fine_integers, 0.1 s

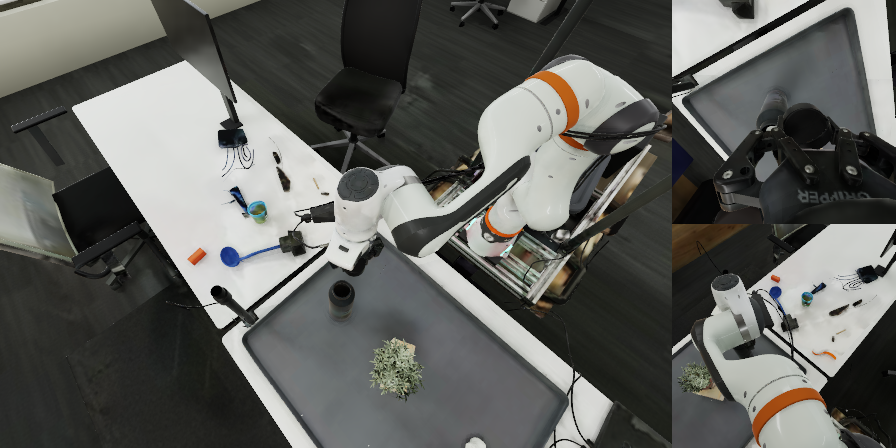R 525 -199 274, -2 2 -100, -90 44 3, 60. Camera 771 -6 1002, -35 -38 -86, -74 67 0
52527,-19883,27399,16610,-26560,-469,5993

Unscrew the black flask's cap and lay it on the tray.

48612,-20443,23989,14865,-27655,-89,1987
